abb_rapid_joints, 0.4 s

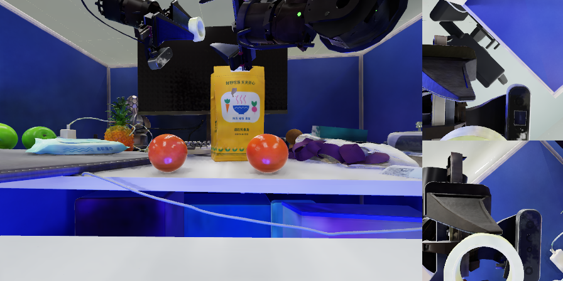R joints 37 86 32 75 -13 51, 304 -15 289, 58 73 35, 69 -22 -69, 76. L joints -19 100 96 -48 63 -81, 333 26 298, -4 -94 -34, 64 -28 72, 43. Camera -72 -25 66, 100 3 -1, 3 -100 -1
T_ROB_R: MoveAbsJ [37.5,85.8,32.3,74.9,-12.7,51.2], vmax, fine, tool0;
T_ROB_R: g_MoveTo 76.1;
T_ROB_L: MoveAbsJ [-19.5,99.8,96.3,-47.7,62.7,-81.5], vmax, fine, tool0;
T_ROB_L: g_MoveTo 43.2;

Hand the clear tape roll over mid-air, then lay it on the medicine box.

T_ROB_R: MoveAbsJ [38.0,89.8,39.5,69.8,-13.2,50.5], vmax, fine, tool0;
T_ROB_R: g_MoveTo 75.8;
T_ROB_L: g_MoveTo 0.0;
